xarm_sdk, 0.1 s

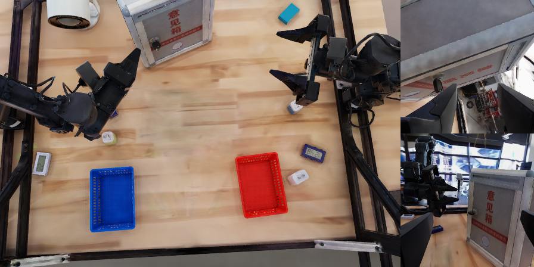R 48 -209 231, 24 97 11, 97 -25 8, 80. L 79 102 191, 84 -55 2, -20 -28 94, 35. Camera -247 -25 848, 21 -1 -98, -6 -100 0
right.set_servo_cartesian([47.7, -209.1, 231.2, 34.8, -82.2, -138.9])
right.set_gripper_position(850)
left.set_servo_cartesian([79.1, 101.7, 190.9, 89.0, -20.3, 57.1])
left.set_gripper_position(371)

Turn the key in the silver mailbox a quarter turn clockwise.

right.set_servo_cartesian([47.8, -209.2, 231.2, 34.8, -82.2, -138.9])
left.set_servo_cartesian([80.6, 90.5, 172.8, 89.9, -12.4, 61.7])
left.set_gripper_position(361)
